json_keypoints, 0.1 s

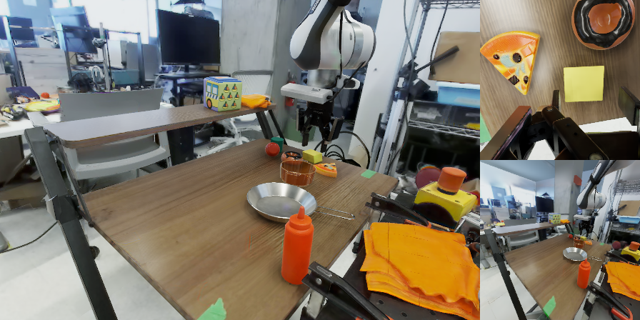R 588 -300 41, -1 -1 -100, 99 -15 -1, 62. Camera 256 412 292, 60 -70 -38, -74 -67 6
{"arm": {"points": [589.6, -297.9, 161.0, 547.5, -293.5, 41.4, 628.9, -305.9, 40.6]}}

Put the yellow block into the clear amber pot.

{"arm": {"points": [587.0, -295.8, 154.9, 545.3, -290.1, 35.2, 627.0, -302.0, 34.6]}}
